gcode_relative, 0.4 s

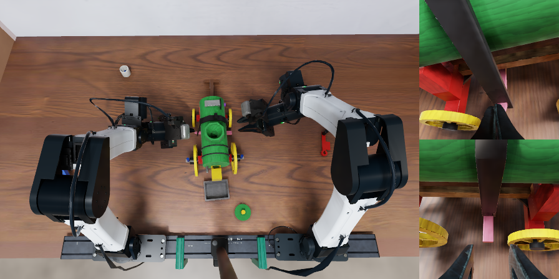R 354 -72 86, -5 82 -57, 100 5 -1, 24. L 343 92 71, 22 -85 -48, -95 -7 -31, 0. Camera 56 27 794, 34 0 -94, 0 -100 0

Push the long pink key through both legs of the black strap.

T1 G91 G1 X0.0 Y0.0 Z0.0 A0.0 B0.0 C0.0 S23.8
T2 G91 G1 X0.7 Y-6.1 Z-0.9 A0.0 B0.2 C0.1 S0.0
